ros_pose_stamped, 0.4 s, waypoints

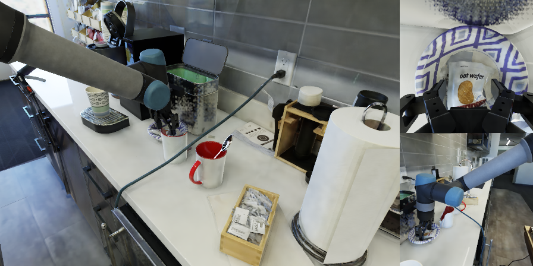R 698 134 28, 14 2 -99, 12 -99 0, 66. Camera 227 -578 528, 57 63 -52, 75 -66 2
pose: {position: {x: 0.6980, y: 0.1338, z: 0.0283}, orientation: {x: -0.996, y: -0.062, z: -0.068, w: 0.004}}
gripper: {position: 0.0656}

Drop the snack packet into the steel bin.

pose: {position: {x: 0.6956, y: 0.1350, z: 0.0256}, orientation: {x: -0.996, y: -0.062, z: -0.066, w: 0.006}}
gripper: {position: 0.0661}
